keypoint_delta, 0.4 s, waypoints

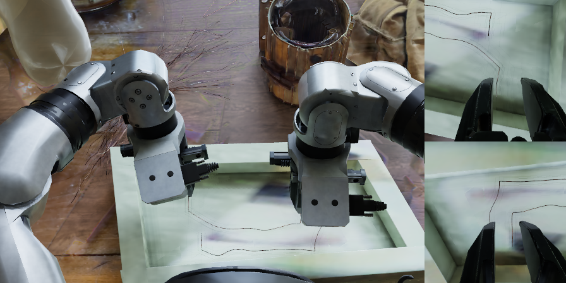R 79 617 242, -1 97 -26, -100 0 4, 22. L -83 618 265, 10 94 -33, -99 5 -15, 24. Camera 712, -6 88 48, 100 6 0

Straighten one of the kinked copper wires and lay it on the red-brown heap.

R490495502502501512511502506 L510493503498503512490503505
